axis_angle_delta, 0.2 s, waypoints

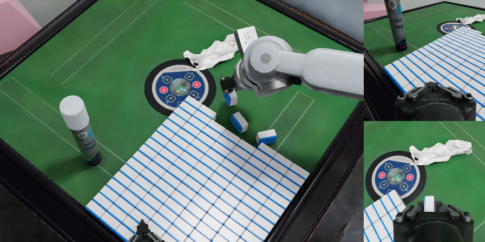R 503 -451 79, 38 -20 -90, -47 -88 -1, 22. L 412 -69 41, 66 -46 -59, -57 -82 0, 0. Camera 137 76 987, 36 -36 -86, -70 -72 0

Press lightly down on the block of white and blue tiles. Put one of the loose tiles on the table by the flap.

right position: -0.6 -6.4 0.0; rotation: -0.07 0.18 0.98 3.5; gripper: 1.0
left position: -0.4 0.4 -0.8; rotation: 0.60 0.80 0.00 1.3
